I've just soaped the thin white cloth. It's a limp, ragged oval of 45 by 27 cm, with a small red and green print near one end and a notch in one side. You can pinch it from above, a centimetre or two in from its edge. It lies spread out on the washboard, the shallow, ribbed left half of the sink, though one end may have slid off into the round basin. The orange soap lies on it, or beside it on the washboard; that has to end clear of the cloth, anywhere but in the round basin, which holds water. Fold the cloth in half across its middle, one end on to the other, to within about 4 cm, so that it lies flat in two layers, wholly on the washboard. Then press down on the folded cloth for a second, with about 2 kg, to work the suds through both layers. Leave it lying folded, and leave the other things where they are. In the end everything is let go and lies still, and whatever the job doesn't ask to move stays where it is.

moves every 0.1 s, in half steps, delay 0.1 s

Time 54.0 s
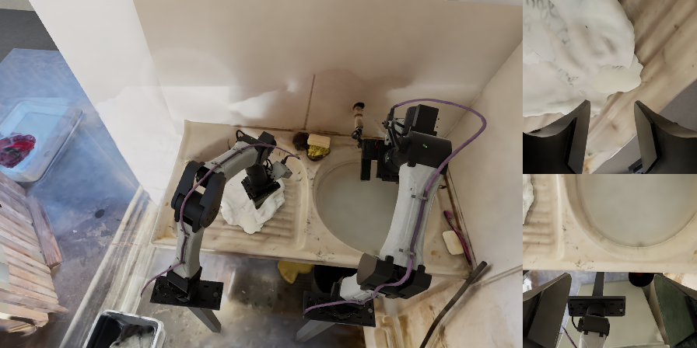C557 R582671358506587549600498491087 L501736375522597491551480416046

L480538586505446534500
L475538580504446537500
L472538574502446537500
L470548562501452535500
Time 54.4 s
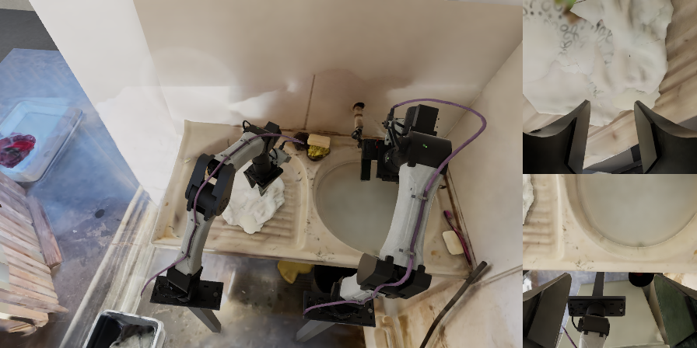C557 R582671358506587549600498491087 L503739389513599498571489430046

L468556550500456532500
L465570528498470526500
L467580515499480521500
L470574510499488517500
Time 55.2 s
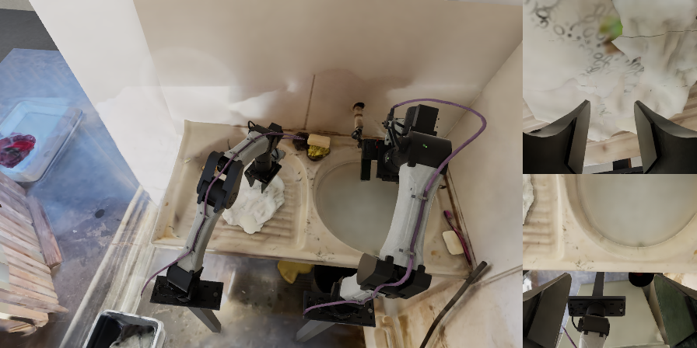C557 R582671358506587549600498491087 L502749394504600498583496444046

L475570506501496510500
L473568502503496510500
L474568504503496510500
L474568504503496510500
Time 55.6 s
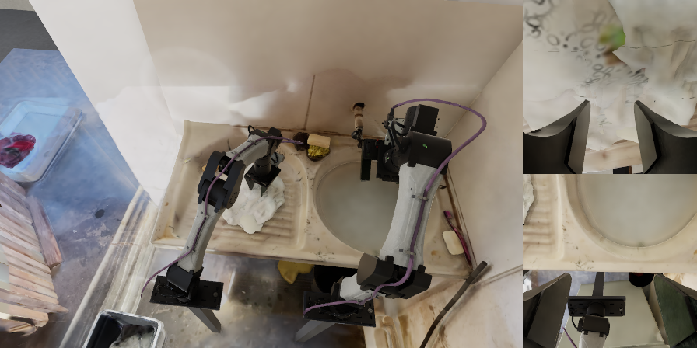C557 R582671358506587549600498491087 L501754393503600497583495444046

L475566506505496509500
L473574500503496510500
L469582495503496510500
L465594490502496512500
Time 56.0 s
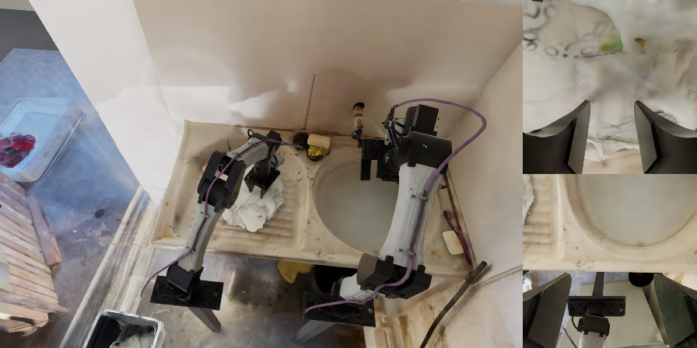C557 R582671358506587549600498491087 L501757393504600499583496444046

L463606485500496513500
L464602486496496514500
L463600485494496515500
L463600485494496515500
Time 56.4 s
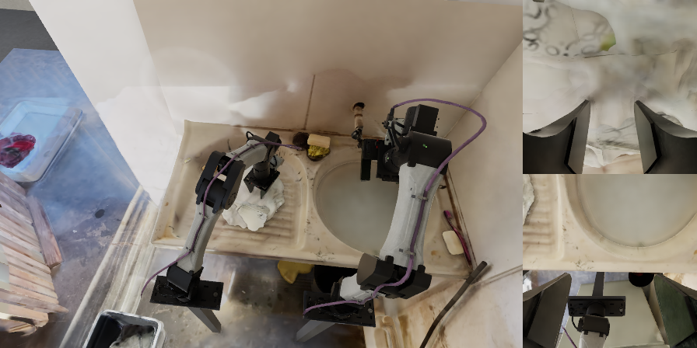C557 R582671358506587549600498491087 L501757393506600501583496444046

L463600485494496515500
L463600485494496515500
L463600485492496515500
L463598485493496517500
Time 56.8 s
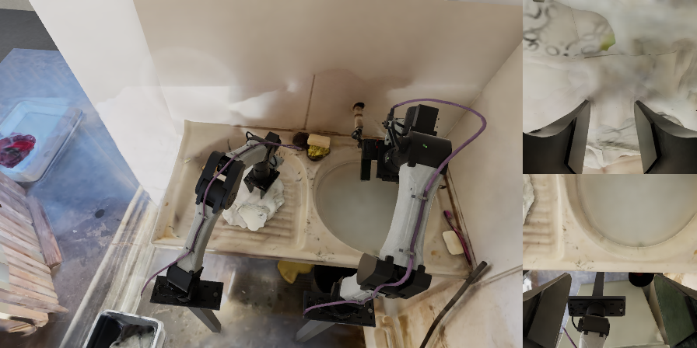C557 R582671358506587549600498491087 L502757393506600502583496444046

L463598485493496517500
L463598485493496517500
L463598485493496517500
L463598485493496517500
L463598485493496517500
L463598485493496517500
L463598485493496517500
L467570494493496517500
L471538501493496517500
L475512508493496517500
L480488517494496515500
L480456515500496513500
L475428508503496510500
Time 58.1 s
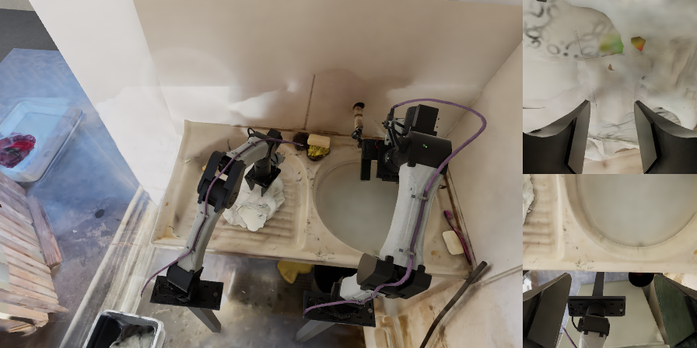C557 R582671358506587549600498491087 L503753396505600501583496444046

L465412495505496509500
L458390493508496506500
L437372493520488502540
L419368491525480500540
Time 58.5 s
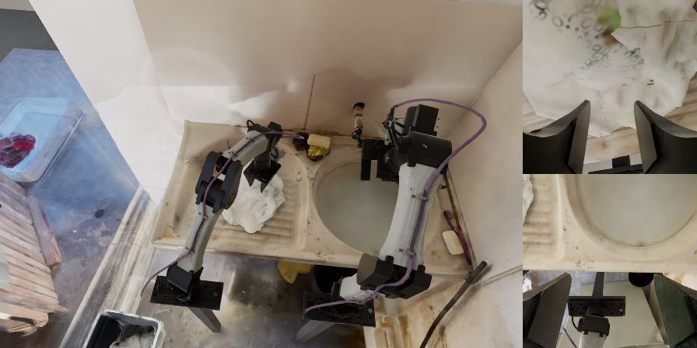C557 R582671358506587549600498491087 L501741394505600501583496445061

L393388480525472500526
L380412474521468501500
L375434471520466504500
L379440476524466503500
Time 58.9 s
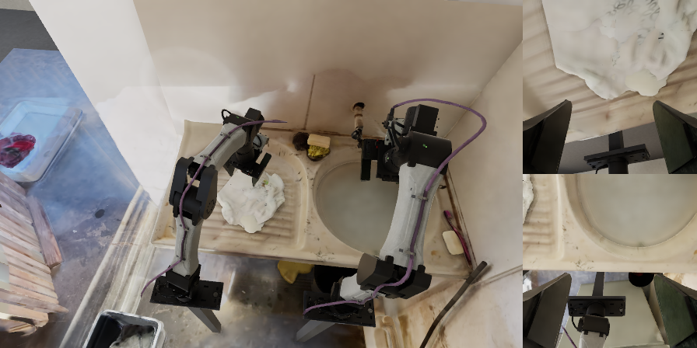C557 R582671358506587549600498491087 L484722387508599510590497457086

L382438481528468501500
L383432483530468501500
L384432485530468503500
L383434483528468501500
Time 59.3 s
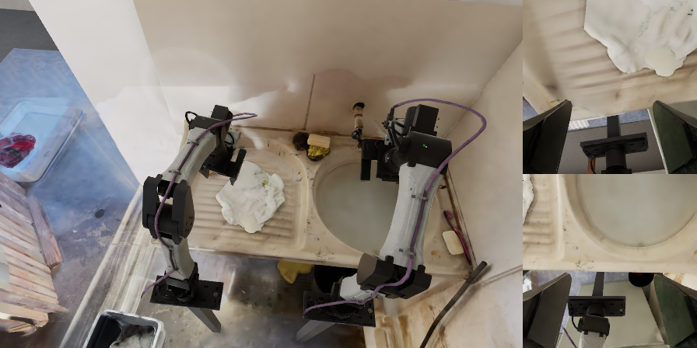C557 R582671358506587549600498491087 L467710381509597522596498473086

L383438477524470503500
L383440471521470501500
L419464476514482504500
L457488484508494504500
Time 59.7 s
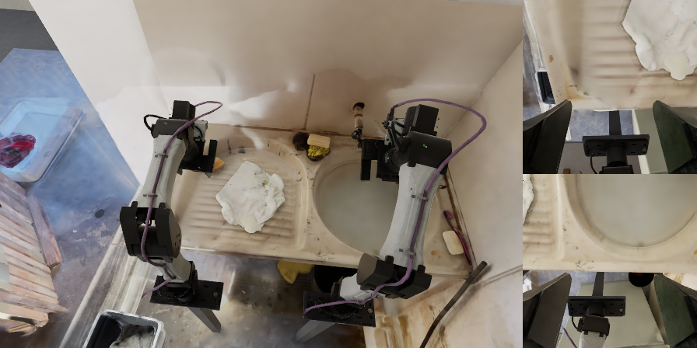C557 R582671358506587549600498491087 L449698377504593535600499493086

L486508496
L494516502499506504500
L492512502499504504500
L491512505502504506500
